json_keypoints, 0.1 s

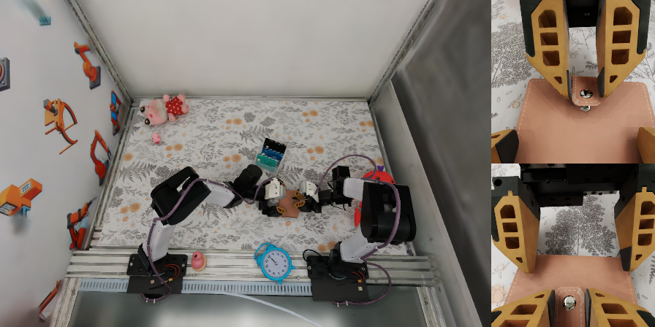R 223 -179 43, 5 87 -49, 100 -7 -2, 21. L 234 -137 32, -5 -90 -43, -100 6 -2, 80. Camera -118 -12 946, 48 2 -87, 2 -100 -1
{"right": {"points": [217.3, -283.5, 101.6, 203.1, -177.6, 43.3, 243.8, -180.4, 42.6]}, "left": {"points": [239.5, -28.7, 83.7, 183.7, -133.7, 30.9, 283.7, -139.8, 32.5]}}

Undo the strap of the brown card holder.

{"right": {"points": [219.1, -291.8, 117.4, 205.9, -185.9, 59.3, 243.7, -188.1, 59.0]}, "left": {"points": [235.3, -24.1, 74.5, 179.3, -126.7, 18.0, 278.6, -132.1, 16.8]}}
